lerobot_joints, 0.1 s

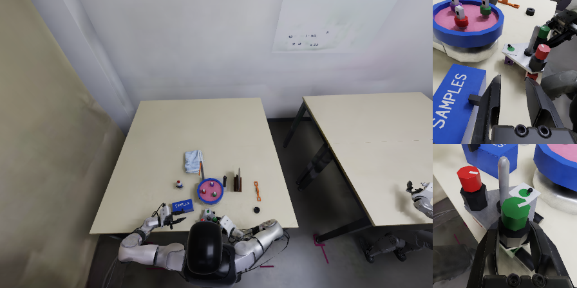R joints -62 -65 120 -34 47 -27 -37, 190 -18 48, 55 75 -35, 80 -60 -2, 29. L joints -36 102 -83 -9 -73 -44 -46, 204 150 106, 32 -89 -33, -94 -35 4, 27. Camera -65 -41 1072, 62 1 -79, 0 -100 -2
{"right_j1.pos": -62.3, "right_j2.pos": -64.6, "right_j3.pos": 120.0, "right_j4.pos": -34.4, "right_j5.pos": 46.8, "right_j6.pos": -26.5, "right_j7.pos": -36.8, "right_grip.pos": 36, "left_j1.pos": -36.1, "left_j2.pos": 101.8, "left_j3.pos": -82.8, "left_j4.pos": -9.5, "left_j5.pos": -72.8, "left_j6.pos": -44.4, "left_j7.pos": -45.8, "left_grip.pos": 34}

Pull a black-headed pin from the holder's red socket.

{"right_j1.pos": -62.3, "right_j2.pos": -64.6, "right_j3.pos": 120.0, "right_j4.pos": -34.4, "right_j5.pos": 46.8, "right_j6.pos": -26.5, "right_j7.pos": -36.8, "right_grip.pos": 0, "left_j1.pos": -35.5, "left_j2.pos": 93.0, "left_j3.pos": -84.3, "left_j4.pos": -6.2, "left_j5.pos": -62.0, "left_j6.pos": -45.5, "left_j7.pos": -46.4, "left_grip.pos": 35}
